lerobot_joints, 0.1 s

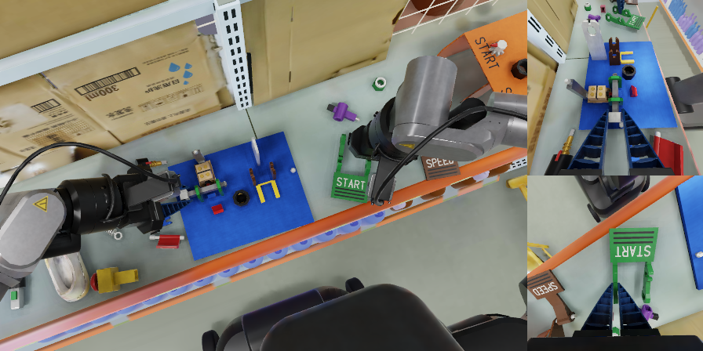R joints -87 -86 83 -120 86 -74 -5, 322 -256 32, 0 0 -100, 48 88 0, 8. L joints -66 77 -69 -100 -47 -52 -15, 362 118 46, -2 -71 -70, -100 3 0, 22. Camera 205 11 846, 18 -6 -98, -33 -94 0
{"right_j1.pos": -86.8, "right_j2.pos": -85.6, "right_j3.pos": 82.8, "right_j4.pos": -120.1, "right_j5.pos": 85.7, "right_j6.pos": -73.8, "right_j7.pos": -5.3, "right_grip.pos": 8, "left_j1.pos": -66.3, "left_j2.pos": 76.5, "left_j3.pos": -68.8, "left_j4.pos": -99.6, "left_j5.pos": -46.9, "left_j6.pos": -52.1, "left_j7.pos": -15.1, "left_grip.pos": 22}

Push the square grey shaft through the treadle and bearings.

{"right_j1.pos": -86.8, "right_j2.pos": -85.6, "right_j3.pos": 82.8, "right_j4.pos": -120.1, "right_j5.pos": 85.7, "right_j6.pos": -73.8, "right_j7.pos": -5.3, "right_grip.pos": 0, "left_j1.pos": -65.7, "left_j2.pos": 77.3, "left_j3.pos": -68.7, "left_j4.pos": -100.2, "left_j5.pos": -46.8, "left_j6.pos": -51.3, "left_j7.pos": -14.0, "left_grip.pos": 0}
